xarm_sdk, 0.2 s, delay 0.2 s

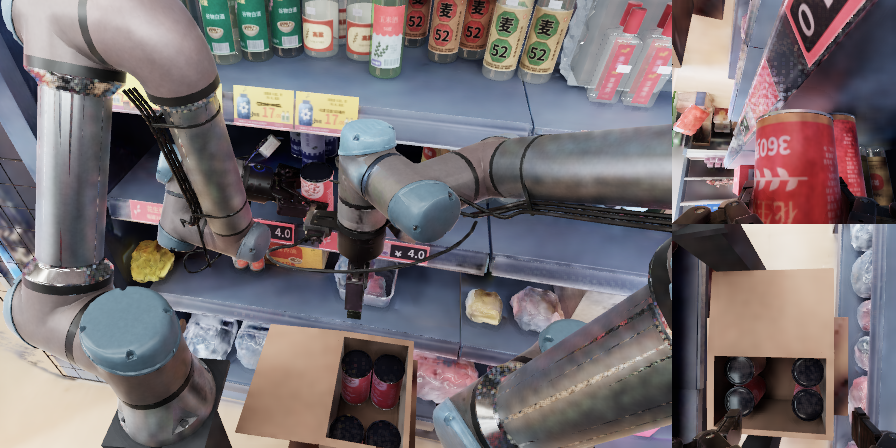R 164 -5 -251, -11 0 -99, 99 -9 -11, 87. L 392 80 -212, 18 -92 -34, 98 19 0, 66. Camera -328 -6 373, 74 6 -67, 8 -100 0
right.set_servo_cartesian([163.8, -4.6, -250.6, -173.7, 0.4, 85.0])
right.set_gripper_position(848)
left.set_servo_cartesian([392.3, 79.9, -211.6, -179.6, 70.0, 101.6])
left.set_gripper_position(644)

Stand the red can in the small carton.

right.set_servo_cartesian([181.0, -5.4, -218.0, -175.2, -0.1, 85.0])
right.set_gripper_position(846)
left.set_servo_cartesian([366.7, 67.1, -212.9, -179.5, 70.1, 99.7])
left.set_gripper_position(252)
